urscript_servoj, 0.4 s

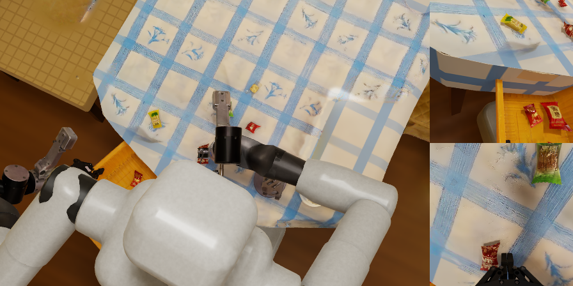R joints 58 12 -100 -98 137 20 -69, 233 75 10, 1 16 -99, 42 -89 -14, 1. L joints 63 16 -30 -96 -15 3 -55, 66 339 -55, 50 -48 -72, -35 -87 33, 4. Camera 46 -26 1400, 16 8 -98, 45 -89 0
servoj([1.0115, 0.2077, -1.7479, -1.7096, 2.3908, 0.3550, -1.2005]) # right
rq_move(253) # right
servoj([1.1036, 0.2879, -0.5223, -1.6827, -0.2582, 0.0463, -0.9650]) # left
rq_move(242) # left

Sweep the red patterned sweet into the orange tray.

servoj([1.0296, 0.0623, -1.8023, -1.6401, 2.2996, 0.5022, -1.1198]) # right
rq_move(248) # right
rq_move(255) # left
